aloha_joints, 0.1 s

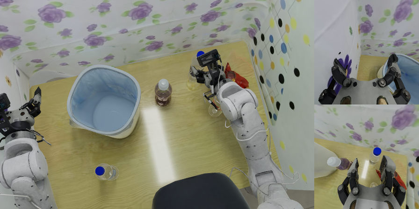R joints -64 -69 84 -111 -66 3 63, 566 -236 275, 86 18 -48, 20 -98 -1, 67. L joints 58 -61 -99 -119 63 10 -71, 549 375 460, 96 7 -28, 8 -100 1, 120. Camera 197 38 1279, 25 -7 -97, -26 -96 0
[1.006, -1.067, -1.736, -2.080, 1.092, 0.179, -1.234, 1.00, -1.120, -1.208, 1.469, -1.935, -1.157, 0.049, 1.107, 0.56]

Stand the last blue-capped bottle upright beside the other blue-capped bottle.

[1.006, -1.067, -1.736, -2.080, 1.092, 0.179, -1.234, 1.00, -1.085, -1.219, 1.460, -1.888, -1.186, 0.075, 1.106, 0.60]
